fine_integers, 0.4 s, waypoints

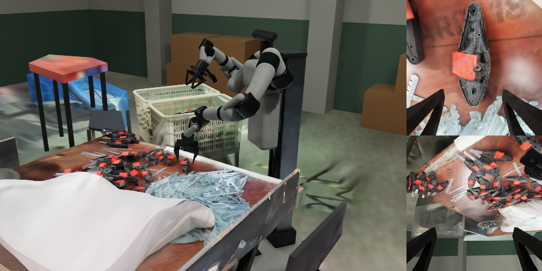R 276 -242 351, 57 3 -82, -2 100 1, 89. L 379 -14 46, 6 -10 -99, -92 39 -10, 68. Camera 920 1698 825, -32 -88 -34, -94 35 0
27638,-24187,35138,-243,25315,279,8932,37870,-1353,4582,-17272,26169,-1826,6843

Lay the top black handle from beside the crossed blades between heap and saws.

27638,-24187,35138,-243,25315,279,8932,37649,-2094,9106,-17271,26087,-1891,7007
